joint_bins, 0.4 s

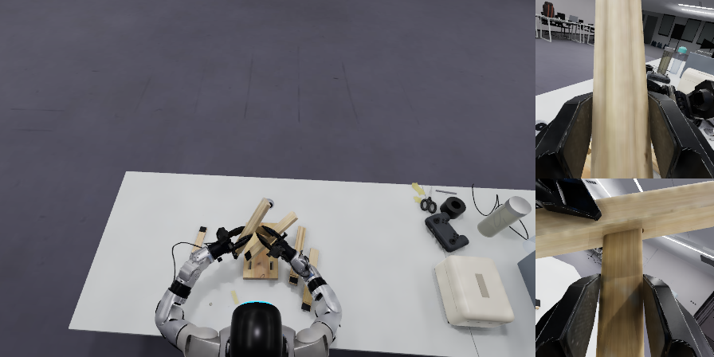R joints -39 -32 45 30 16 -47 2, 370 -2 220, 51 78 36, 52 -61 60, 28. L joints -31 49 -21 -6 -71 18 -26, 356 46 241, 53 -84 8, -83 -50 23, 34. Camera -97 -5 1207, 57 -1 -82, 2 -100 3

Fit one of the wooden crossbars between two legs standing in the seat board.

131 126 128 130 128 126 129 0 128 128 129 127 128 129 128 0
